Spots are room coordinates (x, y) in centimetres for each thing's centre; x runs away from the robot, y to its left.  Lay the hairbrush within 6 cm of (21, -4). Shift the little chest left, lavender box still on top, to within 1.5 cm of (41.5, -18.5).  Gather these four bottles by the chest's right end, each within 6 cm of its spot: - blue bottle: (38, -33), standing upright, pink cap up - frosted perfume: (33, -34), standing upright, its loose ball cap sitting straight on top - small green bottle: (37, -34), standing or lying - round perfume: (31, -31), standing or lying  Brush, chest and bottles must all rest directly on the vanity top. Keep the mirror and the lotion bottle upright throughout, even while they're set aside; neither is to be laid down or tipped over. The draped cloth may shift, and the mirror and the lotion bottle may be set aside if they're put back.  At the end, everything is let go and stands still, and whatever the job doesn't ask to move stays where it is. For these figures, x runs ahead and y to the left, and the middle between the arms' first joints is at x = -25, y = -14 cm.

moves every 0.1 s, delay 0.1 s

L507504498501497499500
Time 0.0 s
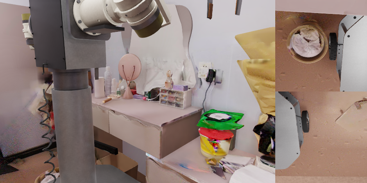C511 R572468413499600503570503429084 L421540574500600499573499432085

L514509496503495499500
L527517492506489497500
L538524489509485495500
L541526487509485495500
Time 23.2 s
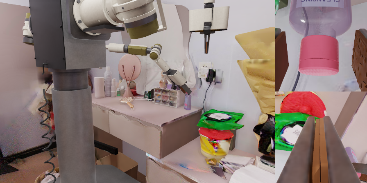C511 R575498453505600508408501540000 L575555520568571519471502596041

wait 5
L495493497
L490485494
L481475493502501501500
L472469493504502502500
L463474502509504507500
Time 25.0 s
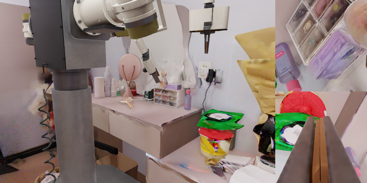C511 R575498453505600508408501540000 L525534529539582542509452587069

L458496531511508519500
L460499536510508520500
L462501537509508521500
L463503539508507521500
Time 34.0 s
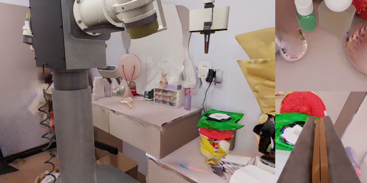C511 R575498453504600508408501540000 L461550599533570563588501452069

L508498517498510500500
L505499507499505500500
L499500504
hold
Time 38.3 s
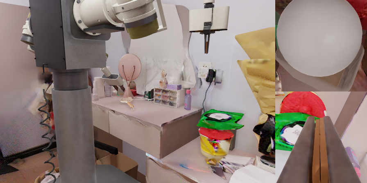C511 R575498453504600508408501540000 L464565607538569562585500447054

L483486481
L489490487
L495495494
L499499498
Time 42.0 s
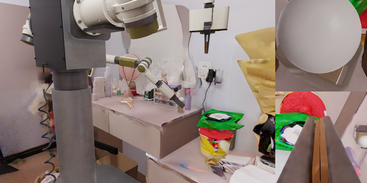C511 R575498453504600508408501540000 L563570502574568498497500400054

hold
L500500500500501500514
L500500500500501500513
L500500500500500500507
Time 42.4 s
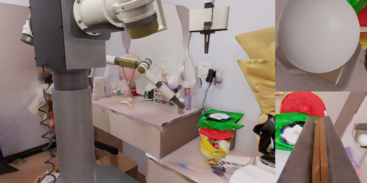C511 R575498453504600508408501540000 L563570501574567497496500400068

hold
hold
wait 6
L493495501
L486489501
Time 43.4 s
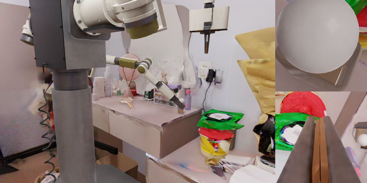C511 R575498453504600508408501540000 L561570501574568497496500400067

L473480505500498501500
L463473508500497501500
L461474521500492502500
L461478533500486505500
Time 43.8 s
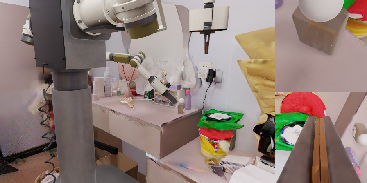C511 R575498453504600508408501540000 L547561505572570501503499400067

L461479537500484505500
L461479537500483505500
L460482540500483505500
L460484541500483503500
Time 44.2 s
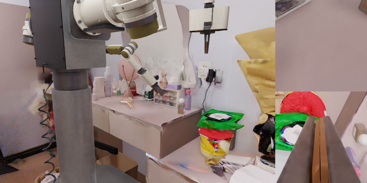C511 R575498453504600508408501540000 L528552523562576521532500405067

L459489542501482502500
L460492543501482502500
L460495544502483501500
L460498545502483500500
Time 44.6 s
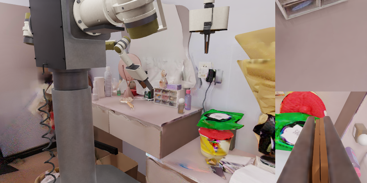C511 R575498453504600508408501540000 L510550541552577538556503417067

L460500544502483499500
L460500544502483499500
L460501545502483499500
L459501545502483499500
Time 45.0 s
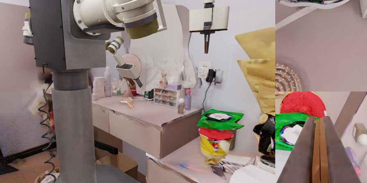C511 R575498453504600508408501540000 L495549558543575551573504432067

L459501545502483500500
L460501545502482500500
L462502546503482499500
L463503547503482498500
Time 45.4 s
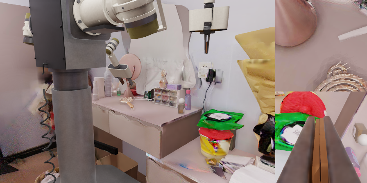C511 R575498453504600508408501540000 L478550577528572563589505454067

L466505549504481497500
L470505550505481496500
L474506547505483496500
L477506544505484496500
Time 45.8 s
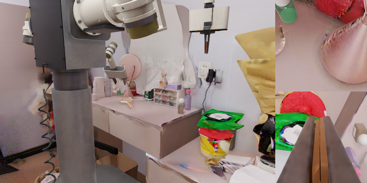C511 R575498453504600508408501540000 L465551598514567573598502480067

L484505531503488497500
L489504520502492499500
L495502510501496499500
L499501502
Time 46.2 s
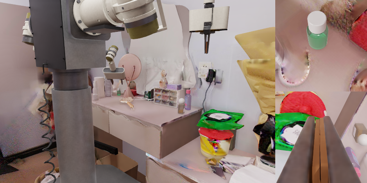C511 R575498453504600508408501540000 L460553608505564577600500493067

hold
hold
hold
L500508505500501500474
L500517510500502501474
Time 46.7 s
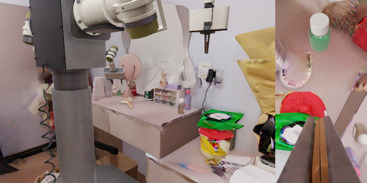C511 R575498453504600508408501540000 L460554608507564577600499492051

L499530516500503501490
L499540520501504500500
L497533518
L497522514
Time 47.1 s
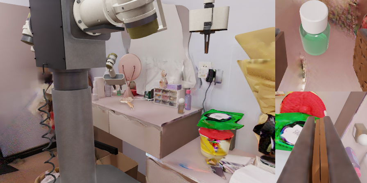C511 R575498453504600508408501540000 L460568615510563577599500488042

L500515514
L501513514
L501511513
L501510512
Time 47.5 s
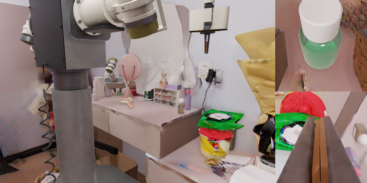C511 R575498453504600508408501540000 L460573621509563577599499488042

L500506507
L500502501
hold
hold
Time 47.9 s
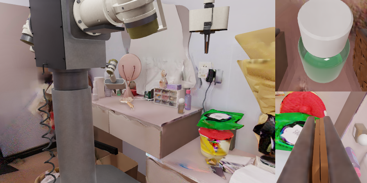C511 R575498453504600508408501540000 L460574623509563577599500489042

hold
hold
L500500500500501501460
L500500500500501501460
L500500500500500500472
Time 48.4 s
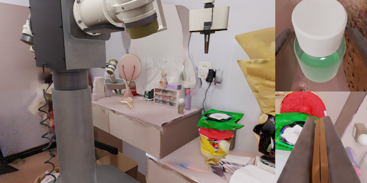C511 R575498453504600508408501540000 L460574623509563577599500488029

L500500500500500500472
L500500500500500500472
L499496495
L498492490
L497486481
L495482473
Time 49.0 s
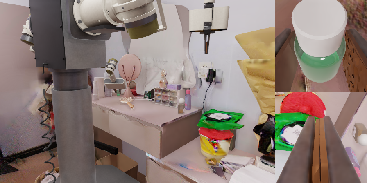C511 R575498453504600508408501540000 L459571616509563577599501488029

L494478467
L493476463
L495481470
L498487479
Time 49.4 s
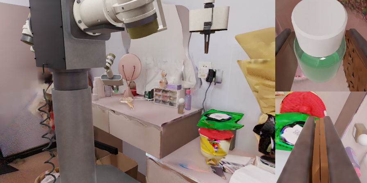C511 R575498453504600508408501540000 L456563604509563577599501488029

L499494491
L500498497
hold
hold
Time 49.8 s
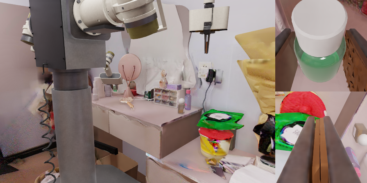C511 R575498453504600508408501540000 L456562602509563577599501488029

L505498493500502500490
L510496485500503500490
L519492468500506500490
L527489455500509500490
L534487448500512500490
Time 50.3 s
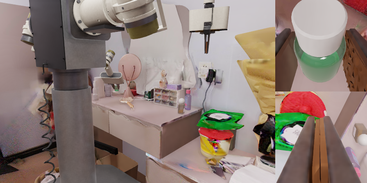C511 R575498453504600508408501540000 L463559590515563576598501480029

L537487446500513500490
L541489449499515500490
L544491452499516500490
L546494456500517499490
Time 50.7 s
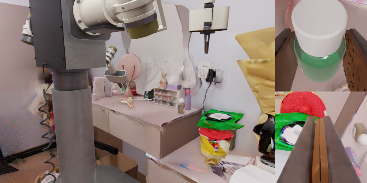C511 R575498453504600508408501540000 L482554567533564569590501456029

L548495459500519499490
L548497460500519500490
L548498461500519500490
L547501462500520500490
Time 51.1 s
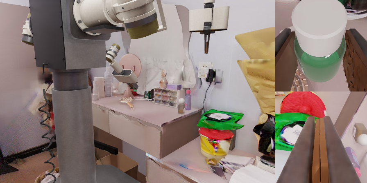C511 R575498453504600508408501540000 L501553552550564558576500435029

L546503463500520500490
L544506463500520500490
L544508463500521500490
L543511464500522500490
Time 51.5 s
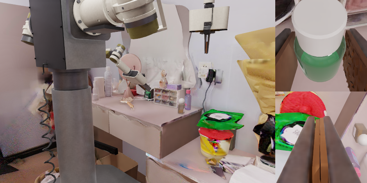C511 R575498453504600508408501540000 L521554536566563540552500414029

L542512464500522500490
L542512465500521500490
L543512465500520500490
L548518475500516500490
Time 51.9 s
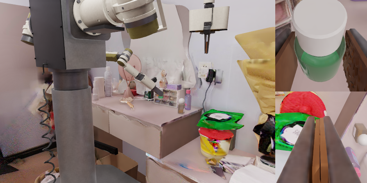C511 R575498453504600508408501540000 L540559521576563516521500402029

L552525485500511500490
L545526494500505500490
L538523499
L523517500
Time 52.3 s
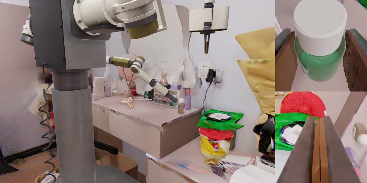C511 R575498453504600508408501540000 L561570519578562509511500401029

L511513499
L504510499
L501509499
L500505499
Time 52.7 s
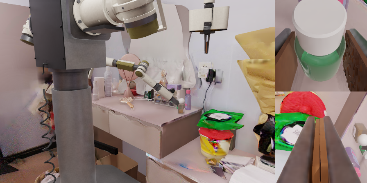C511 R575498453504600508408501540000 L562574519577563509511500401029

hold
L500500502500500500514
L499500503500500500511
L499500502500500500506
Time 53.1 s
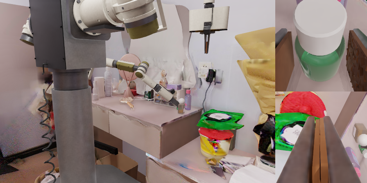C511 R575498453504600508408501540000 L563574518577563509511500401043

hold
hold
hold
L493495499
L487490499
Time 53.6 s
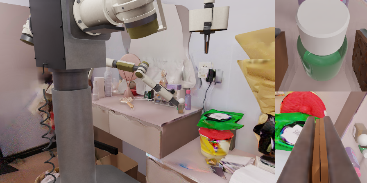C511 R575498453504600508408501540000 L561574518577563508511500401042

L475480500500498501500
L465473500499497501500
L463472505497489504500
L462475512495481507500
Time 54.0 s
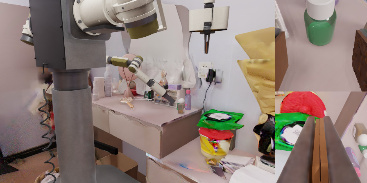C511 R575498453504600508408501540000 L547565520573566514521498402041

L464474512495479508500
L463474512494478508500
L462475513495478507500
L460477515496478507500
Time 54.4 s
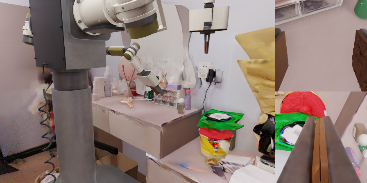C511 R575498453504600508408501540000 L528554526554578532556495418041

R496503507501501499540 L458481517498478506500
R491506515502501497540 L457483518500478504500
R481512530504501494540 L455487520501479503500
R474516542506503491528 L454490522502480503500
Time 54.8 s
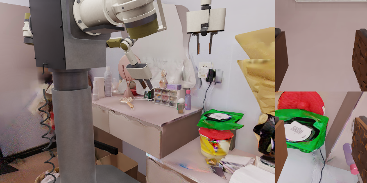C511 R571500461509599512410503543052 L511548532538581545578498437041

R469520548506502491516 L453492523503479502500
R467522552506501492500 L452492522504480501500
R467523554507500494500 L452493522504480502500
R467523556508499496500 L452493523504480502500
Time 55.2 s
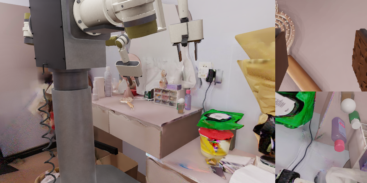C511 R559508483521595522412509547068 L490545542519579559594504465041

R468524556508498498500 L453493523504480502500
R468525556507498499500 L452494523504479502500
R468525556507498500500 L452494523504479502500
R468524557508497500500 L452494522504480502500
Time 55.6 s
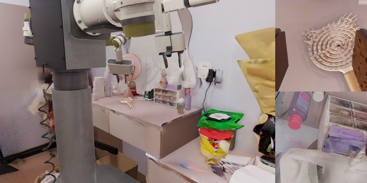C511 R545518507523591534411505546068 L469541552496575566600508496041

R470523553507497500500 L451495523506481501528
R471523550507498500500 L451496523508481500528
R479517536505499500500 L451498522510481500509
R485512522503498500500 L451499522511482500500
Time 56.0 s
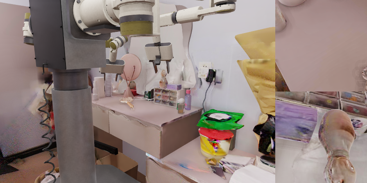C511 R534526527522587544410501543068 L448539562476566571596507527069

R493505510 L454500520511484500500
R498502502 L458500519511486500500
L470500513508490500500
L481501508505493500500
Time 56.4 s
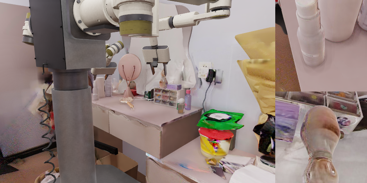C511 R533527529522586545410501543068 L430539570460555574588501547069

L491501504502497500500
L497500501
hold
hold
